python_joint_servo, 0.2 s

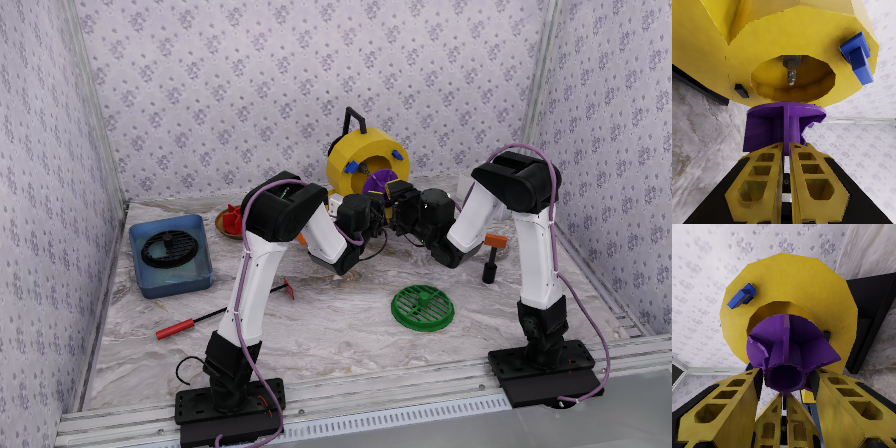R joints 32 107 35 72 14 89, 418 -87 165, 95 31 -1, 0 -3 -100, 45. L joints -49 118 54 62 -19 -92, 407 -58 167, 88 -48 -2, 3 1 100, 4. Camera -735 226 941, 80 -13 -58, -16 -99 0
right.servo_j([0.562, 1.871, 0.604, 1.262, 0.250, 1.545])
right.gripper.move(0.045)
left.servo_j([-0.861, 2.062, 0.949, 1.091, -0.327, -1.604])
left.gripper.move(0.004)

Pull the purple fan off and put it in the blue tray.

right.servo_j([0.574, 1.824, 0.570, 1.259, 0.273, 1.529])
right.gripper.move(0.000)
left.servo_j([-0.872, 2.047, 0.921, 1.119, -0.324, -1.599])
left.gripper.move(0.000)
